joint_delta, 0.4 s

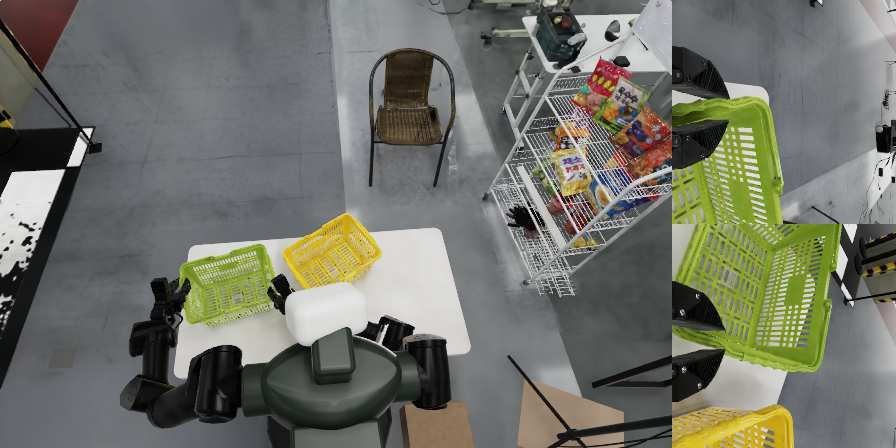R joints -29 -2 66 -75 -44 28 -34, 452 190 190, 66 41 -63, 53 -85 -1, 19. L joints 1 45 -3 -65 42 9 -15, 498 555 189, 82 1 -57, 0 -100 0, 21. Camera -165 -18 1638, 53 -3 -85, -6 -100 0

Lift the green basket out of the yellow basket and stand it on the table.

R501501501504498508497527 L499499497504502498495525
